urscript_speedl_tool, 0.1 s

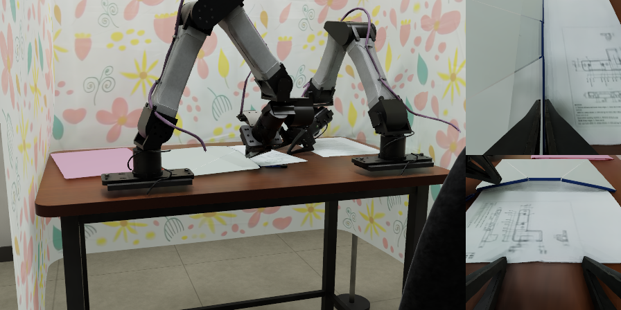R 149 287 1496, -76 50 -41, -48 0 88, 90. L 45 268 1321, -33 70 63, 89 1 46, 4. Camera 299, 0 20 98, 100 0 0

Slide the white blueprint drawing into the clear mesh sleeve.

speedl(in_tool([0.054, -0.001, 0.084, 0.00, 0.00, 0.00]), a=5) # right
rq_move(0) # right
speedl(in_tool([0.007, -0.001, -0.006, 0.00, 0.18, 0.01]), a=5) # left
rq_move(255) # left
